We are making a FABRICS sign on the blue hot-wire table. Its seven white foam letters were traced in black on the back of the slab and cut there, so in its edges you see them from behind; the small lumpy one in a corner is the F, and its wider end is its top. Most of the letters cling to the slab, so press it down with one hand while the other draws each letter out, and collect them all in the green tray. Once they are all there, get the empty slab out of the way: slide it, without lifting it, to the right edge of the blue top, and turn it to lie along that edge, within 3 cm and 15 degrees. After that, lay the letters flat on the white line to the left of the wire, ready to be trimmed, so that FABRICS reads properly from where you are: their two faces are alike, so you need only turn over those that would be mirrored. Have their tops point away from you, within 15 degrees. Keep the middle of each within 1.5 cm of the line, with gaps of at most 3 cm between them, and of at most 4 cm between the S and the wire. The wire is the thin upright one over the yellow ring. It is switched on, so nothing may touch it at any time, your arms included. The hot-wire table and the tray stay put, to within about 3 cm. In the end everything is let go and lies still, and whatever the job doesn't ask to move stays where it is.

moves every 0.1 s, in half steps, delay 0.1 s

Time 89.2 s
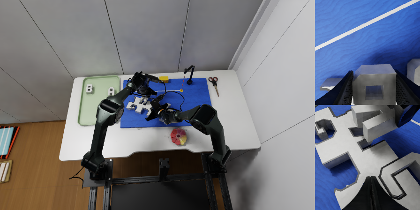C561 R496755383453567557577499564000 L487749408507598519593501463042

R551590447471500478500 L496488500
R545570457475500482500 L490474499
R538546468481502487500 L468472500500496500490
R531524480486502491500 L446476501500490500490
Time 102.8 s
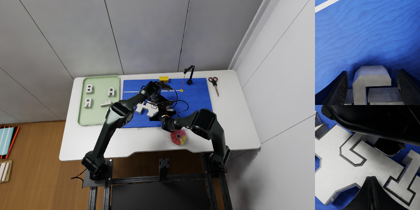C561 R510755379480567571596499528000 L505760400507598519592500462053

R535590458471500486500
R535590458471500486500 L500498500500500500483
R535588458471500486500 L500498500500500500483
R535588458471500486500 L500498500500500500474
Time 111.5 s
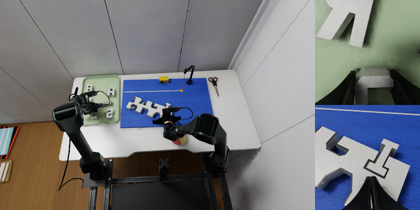C561 R517750372490560579599498514000 L401763384495598519596499530038

L500500500500500500517
L500500500500500500513
hold
hold
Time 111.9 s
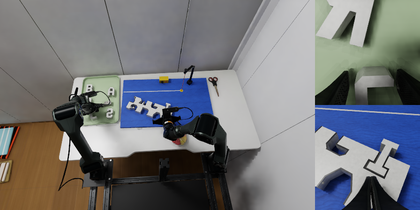C561 R517750372490560579599498514000 L401763384495598519596499530053

hold
L500482500
L500464500
L504440500
L506420502
L534426506502508500500
L560440506502514502500
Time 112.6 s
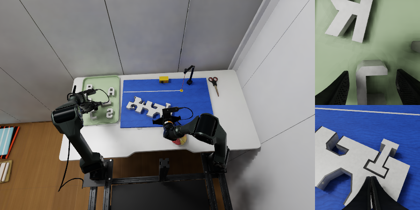C561 R517750372490560579599498514000 L402754383496598519596498530053

L552464505502512502500
L560474504500512502500
L568480500500512502500
L578480499500514502500
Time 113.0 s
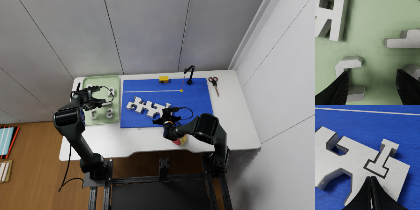C561 R517750372490560579599498514000 L412750385497598521597498523053

L584482499500514502500
L586482501500514502500
L588482501500514502500
L564484498500510502500
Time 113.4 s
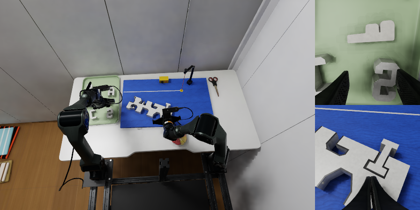C561 R517750372490560579599498514000 L426748386499598521599498515053

L564482500502510502500
L572480504502512502500
L584480505502514502500
L566480506502510502500
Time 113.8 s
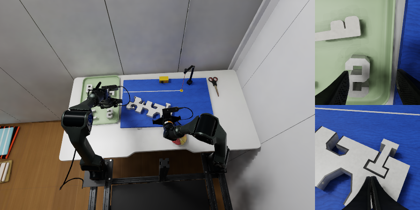C561 R517750372490560579599498514000 L438747386500598521600498509053

L564482508502510502500
L570486506502510502500
L584488507502512502500
L566492504502510502500
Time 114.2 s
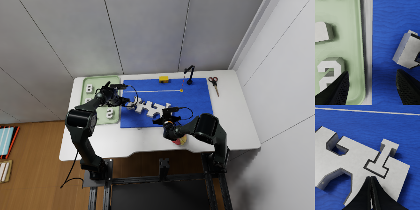C561 R517750372490560579599498514000 L449745387502597523600497504053

L566494504500510502500
L570492504500512504500
L584492505500514504500
L564494504502510504500
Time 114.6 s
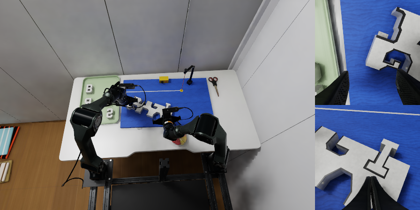C561 R517750372490560579599498514000 L461745388503597523600497497053

L564494504502510502500
L570494504502510502500
L584494507502512502500
L564494504500510504500
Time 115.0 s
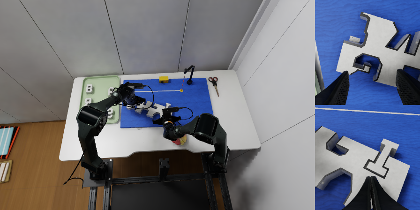C561 R517750372490560579599498514000 L473745389505597524600497492053

L564496504500510504500
L570496504502510504500
L584496505502512504500
L564496504502510502500
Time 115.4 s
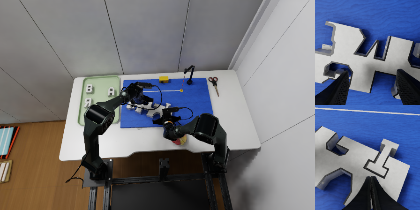C561 R517750372490560579599498514000 L485745390506597524599498486053

L564496502502510502500
L570496504502512504500
L584496505502512504500
L564496502502510504500
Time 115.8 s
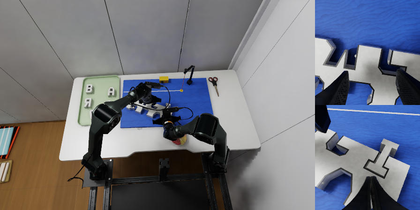C561 R517750372490560579599498514000 L497745391507597524598498480053

L564498502502510502500
L568498504502512502500
L578498505502512504500
L556498499502510504500
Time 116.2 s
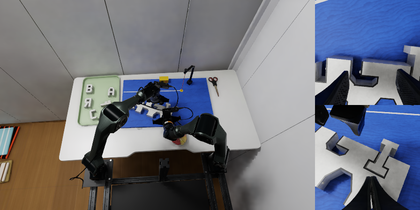C561 R517750372490560579599498514000 L508746393509597525597498475053

L548500497502510504500
L542500500502510504500
L542498502502510502500
L538498500502510502500
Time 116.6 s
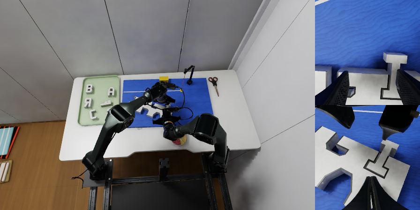C561 R517750372490560579599498514000 L516747393509597524596498470053

L532496498502510502500
L520496497502506504500
L516496497502506504500
L516496497502506502500
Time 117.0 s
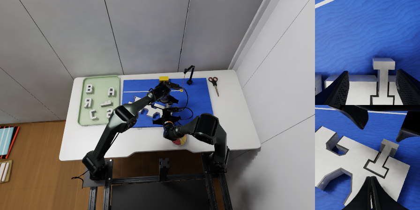C561 R517750372490560579599498514000 L520748393510596525594499467053

L520496497502506502500
L520496497502506502500
L520496497502508502500
L516496497502506502500
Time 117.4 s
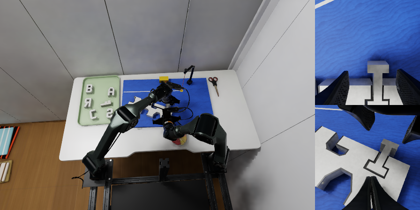C561 R517750372490560579599498514000 L522749394510596525594499465053

L510494497
L506494496
L504492496
L504492496
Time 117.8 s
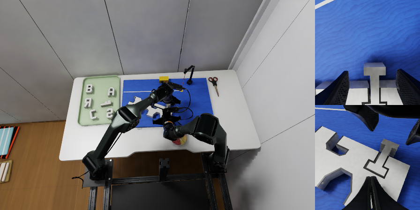C561 R517750372490560579599498514000 L523749394510596525593499464053

L504492496
L504494496
L500496498
hold
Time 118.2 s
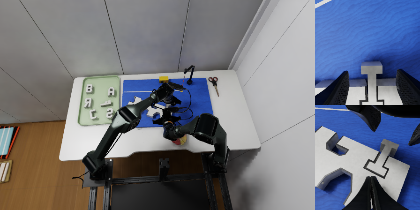C561 R517750372490560579599498514000 L524749393510596525593499463053

hold
hold
R502508502 L498512502
R502518502 L500528500
R504530500 L500546502
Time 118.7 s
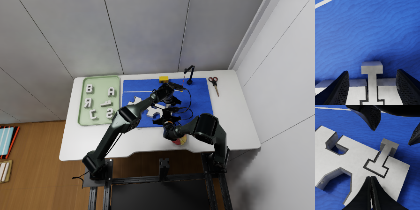C561 R517752372490561579599498514000 L524749393510596525593500463053

R506538500498498500500 L502564502
R512540495494498498500 L504558502
R515538489490498495500 L502544504
R515540485486498495500 L502524504
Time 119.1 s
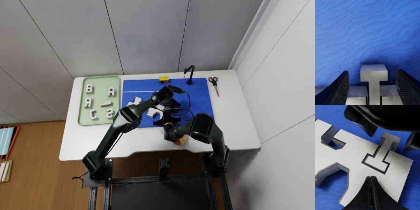C561 R518755372489560579599499515000 L523758393509597524593501462053

R519548481482500493500 L504512504500500498495
R521556477481500491500 L502508504500500498495
R524560475479500491500 L502506504
R526562473477500491500 L502504504
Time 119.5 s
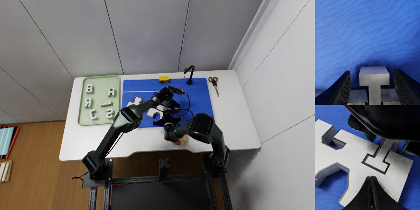C561 R518755372489560579599499515000 L523759393509597524593501462049

R526562473477500491500 L502502504
R526566471475500490500 L502502504502498498495
R528572468473502490500 L502502504500498498495
R530576466473502488500
R530578466471500488500
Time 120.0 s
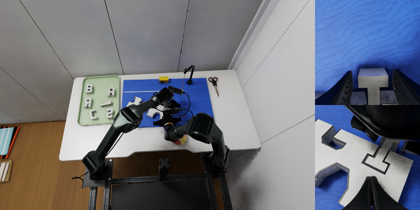C561 R518755372489560579599499515000 L524759393510596525592501462045

R530576466471500488500 L500500502500500498483
R530576466471500488500 L500498502502500498483
R528576466471500488500 L500498500500500500491
R528576466471500488500
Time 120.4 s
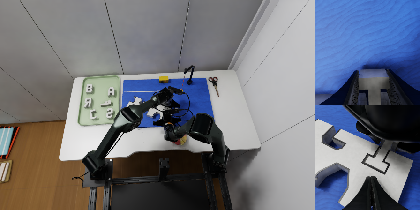C561 R518755372489560579599499515000 L524760393510596525593500462030

R530576466471500488500
R528576466471500488500
R528576466471500488500 L500498500500500500480
R530576466471500488500 L500498500500500500480
R528576466471500488500 L500498500500500500481
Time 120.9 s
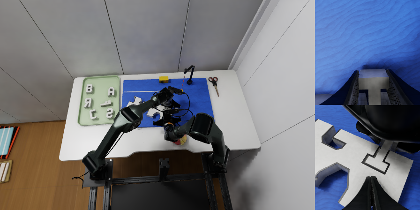C561 R518755372489560579599499515000 L524760393510596525593500462030

R528576466471500488500
R528576466471500488500
R528576466471500488500
R530576466471500488500
R528576466471500488500
R528576466471500488500
R528576466471500488500
R528576466471500488500
R528576466471500488500
R528576466471500488500
R528576466471500488500 L500492504
R528576466471500488500 L502484506
R528576466471500488500 L502472508
R530576466471500488500 L504460508
R528576466471500488500 L504448506
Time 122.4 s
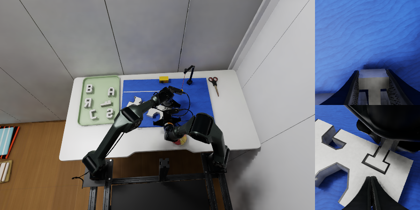C561 R518755372489560579599499515000 L524758393509597524593501462030

R528576466471500488500 L502444506
R528576464471500488500 L502446506
R528576464471500490500 L504444506
R530576464471500490500 L504452506
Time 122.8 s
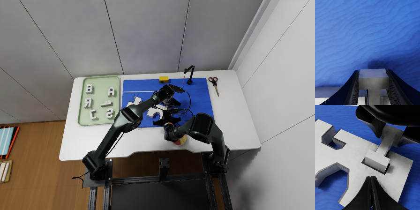C561 R518755372489560579599498515000 L524754393508597523593501463030

R530576464471502488500 L504460506504502496490
R530576464471500488500 L504472506
R528576464471500488500 L500490502
R530576464471502488500
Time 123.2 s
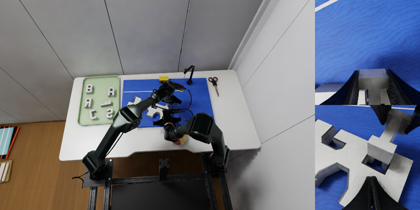C561 R518755372489560579599498515000 L524749394510596525593500462030

R530576464471502490500
R530576464471500488500
R530576464471502490500
R530576464471502490500
R530576464471502490500
R530576464471500488500
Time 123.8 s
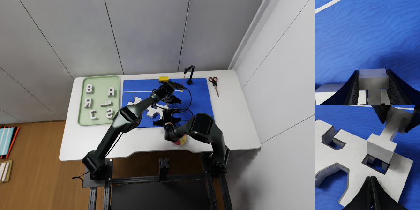C561 R518755372489560579599498515000 L524749394510596525593500462030

R530576464471500488500
R530576464471502488500
R530576464471502490500
R528576464471500490500
R530576464471502488500
R526558469475500490500 L496486502
R520540475480500493500 L492474502500498500490
R513514485486500495500 L467472508500494500490
R506488494492502500500 L447474517502492500490
R504488496494502500500 L453486517502492500490
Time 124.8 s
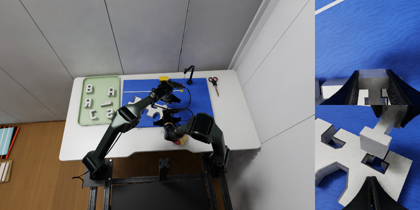C561 R518755372490562578599497515000 L520745395508597524593501464030

R498476502498498504500 L445494523502492498490
R489462511502494506500 L436498526504492498490
R485456515502494508500 L436498526504494498490
R481466513497488510514 L432496530504494496490
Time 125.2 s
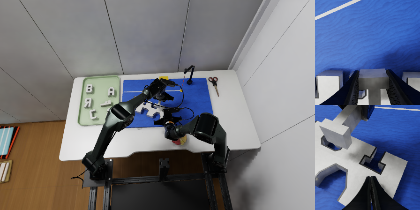C561 R519751372489562578599499515000 L509745397506597524595501469030

R477474513491484512510 L428496532504494496490
R473478512489482513506 L424498532504494496490
R480484507491484510500 L451498523504496498490
R477484509491484510510 L449498523504496498490
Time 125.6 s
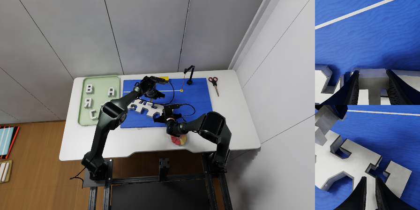C561 R516748374480564574598505521011 L495744401506597524596501473030

R475484511491482510510 L442498525504494498490
R471484512489480509505 L430500528504494498490
R473482510494484508500 L446500525502496498490
R471480512494484508511 L446500525502496498490
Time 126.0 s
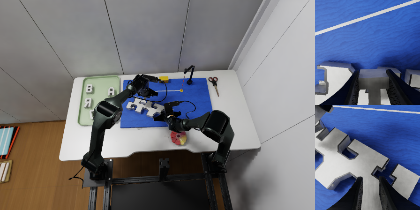C561 R514748375473568568595510528020 L485744404504597524597501477030

R471480514494482508511 L440500525504494498490
R467480518492478508506 L428500526504494498490
R473480512496482506500 L447500523504496498490
R473480512496482506511 L444500525504496498490
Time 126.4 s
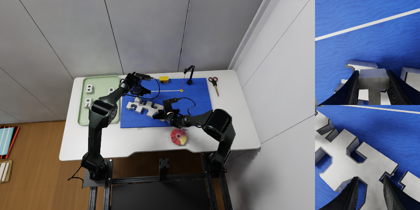C561 R511747377466570563593514535031 L474745407504597524598501480030

R471480512494480506511 L438502526504494498490
R469480516494478506506 L428502528504494498490
R475482513496482504500 L447502523504496498490
R475486513496482502511 L444500525504496498490
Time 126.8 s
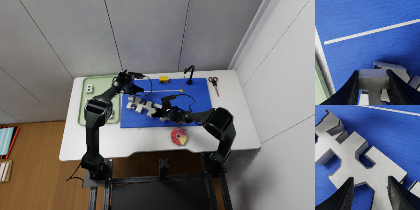C561 R508746379459571557589517542041 L463745410503597524599501484030

R475488513494480500511 L440502527504494498490
R473490514492478500505 L428502530504494498490
R479492511494482500500 L444502525
R479492511494482500511 L442504525502496498490
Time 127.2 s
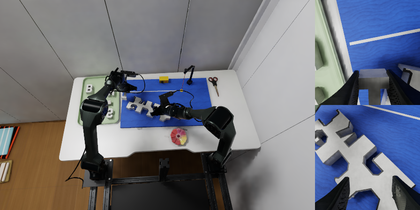C561 R505745381454573551585518550052 L452745413503597525599501487030

R477492513494480498511 L438506526502494500490
R473492514492476496506 L428508532502494500490
R479492511494482496500 L442510525
R481494509494482494511 L441514523500496500490
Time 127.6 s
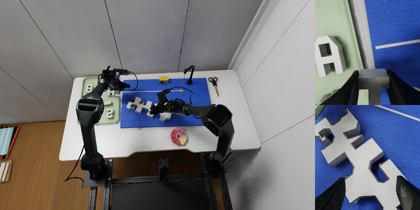C561 R502745383450575543579519558062 L441745416502596526600500491030

R483496511494480492511 L435516522500494500490
R479496515494478492506 L426516526500494500490
R485496511496484496500 L443514519
R485496511496480492511 L443514519498496500490
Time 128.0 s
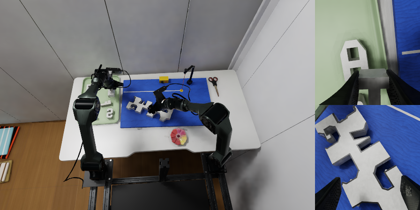C561 R499745384450578536574518565073 L430746419501596527600501494030

R483498513499476490511 L437516522498494500490
R481496517497474490505 L428516526498494500490
R479498519499470486500 L418520525498490500490
R477500521499468482500 L414520525498490500490
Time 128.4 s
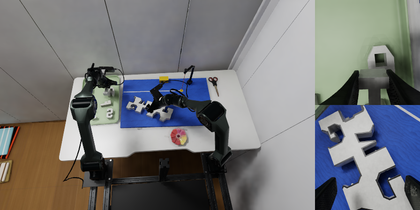C561 R496746386449581528567516573083 L419747423500596526600501498030

R483500515499474484500 L439518518498492500490
R485502515499472480500 L449524517498494500490
R483504515499468478500 L455530515500494500490
R483506515501468476500 L471544514
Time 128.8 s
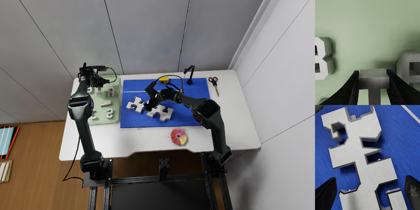C561 R492747389454586520556510582083 L409749425499597526600501503030

R487504511501472476500 L485550509
R492504508501476478500 L493548510
R492500504501482484500 L499540510
R496500502501486486500 L500536508
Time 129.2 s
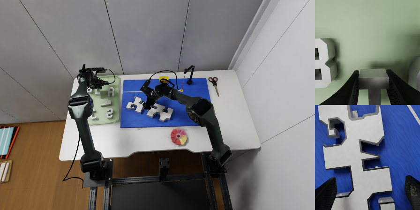C561 R490749392462591515545504589083 L407755426499597525600501503030

R496498502501488488500 L500534506
R498496502503488490500 L500534506
R498496502503490490500 L500532506
R498496504503490490500 L500532506
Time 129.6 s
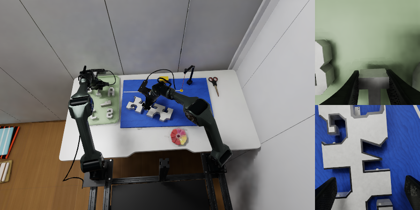C561 R490750392466593514541502591083 L407758426499597526600501503030

R498494502500492494500 L500528504
R500492502 L500526504
R502490500 L500522504
R500490500 L500518504
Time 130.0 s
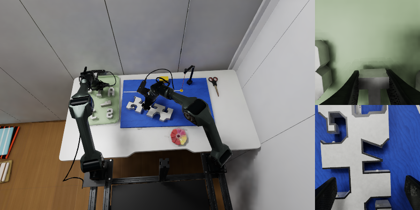C561 R490751392468594513538501592083 L407760426499597526600501503030

R500490500 L500516504
R500490502 L500516504
R500492502 L500516504
R500496502 L500516504
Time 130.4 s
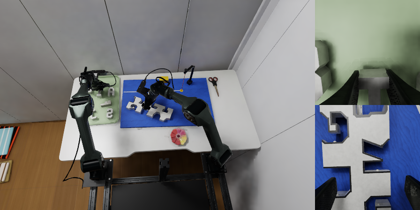C561 R489750392468594512537501593083 L407761426499597526600501503030

L500512502
L500506502500500500517
L500502502500500500517
L500500502500500500513
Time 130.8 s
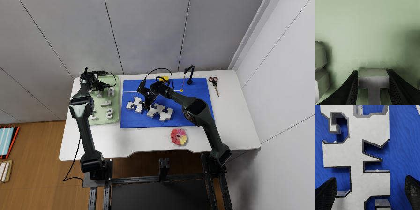C561 R489750392468594512537501593083 L407763426499597526600500503045

hold
hold
hold
hold
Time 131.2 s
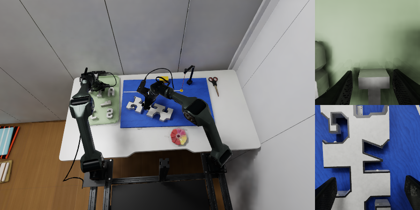C561 R489750392468594512537501593083 L407763426499597526600500503045

hold
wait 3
R500512500 L502482498
R500524500 L500464496
R500544500 L502440492
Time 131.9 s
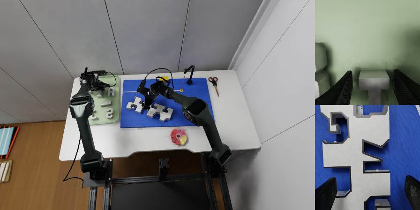C561 R489750392468594513537500593083 L407762426499597525600500503045

R502564498502498500500 L505418490
R502564496 L516420471500498500500
R502556496 L525434451498498500500
R500534498 L536458430494498500507
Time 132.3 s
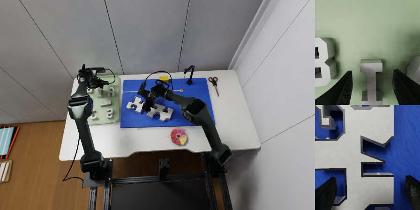C561 R490758392468594513535499594083 L408750423499597525600500504045

R498522498 L543476420492500500507
R498514498 L538484434
R500514496498502500485 L536488436500500502505
R500514496498502500485 L538490434500500504505
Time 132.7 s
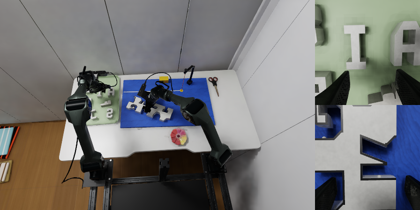C561 R490759392468594514535499594076 L414748411501598520600498505053

R500514496498502500492 L538492432
R514510495498504500490 L538498430500502502500
R530508494498506500491 L538502428500500502500
R536506494498504500495 L536502436
